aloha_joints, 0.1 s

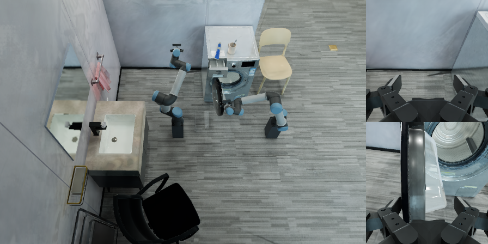R joints -92 -65 89 -125 -143 72, 95 65 567, 81 8 -59, 14 -99 5, 85. L joints 154 -107 77 -106 -70 -17, 499 603 983, 76 0 -64, 1 -100 0, 85. Camera -1782 527 3286, 51 0 -86, 1 -100 0
[2.694, -1.874, 1.343, -1.859, -1.230, -0.302, 1.00, -1.614, -1.134, 1.545, -2.188, -2.499, 1.258, 1.00]

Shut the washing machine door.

[2.694, -1.874, 1.343, -1.859, -1.230, -0.302, 1.00, -1.619, -1.169, 1.597, -2.206, -2.507, 1.234, 1.00]
